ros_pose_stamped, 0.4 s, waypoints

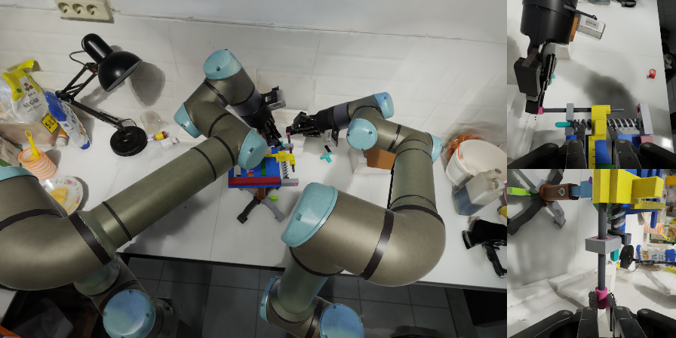R 590 -139 283, 19 77 -61, -10 63 77, 12. L 475 -85 368, 8 -48 -88, -99 -10 -3, 25. Camera -96 -38 1053, 56 2 -83, 6 -100 2
right_pose: {position: {x: 0.5901, y: -0.1391, z: 0.2830}, orientation: {x: -0.005, y: 0.896, z: 0.431, w: 0.106}}
right_gripper: {position: 0.0124}
left_pose: {position: {x: 0.4747, y: -0.0846, z: 0.3681}, orientation: {x: 0.716, y: -0.652, z: 0.196, w: 0.155}}
left_gripper: {position: 0.0253}

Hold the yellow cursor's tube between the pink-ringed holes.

right_pose: {position: {x: 0.5848, y: -0.1409, z: 0.2826}, orientation: {x: -0.004, y: 0.896, z: 0.431, w: 0.106}}
right_gripper: {position: 0.0003}
left_pose: {position: {x: 0.4747, y: -0.0845, z: 0.3680}, orientation: {x: 0.716, y: -0.652, z: 0.196, w: 0.155}}
left_gripper: {position: 0.0256}
